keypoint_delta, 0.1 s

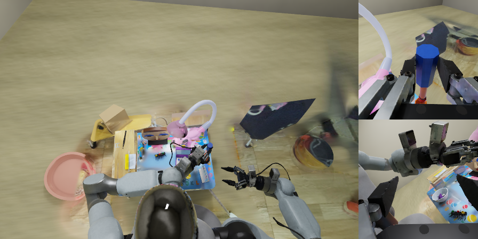R 195 999 233, -97 -11 21, 11 56 82, 82. L 151 1049 395, 67 33 66, 70 -1 -71, 28. Camera 1288, -1 88 47, 100 1 0

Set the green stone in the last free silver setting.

R500500500499497497500502504 L499519500481502519520501480
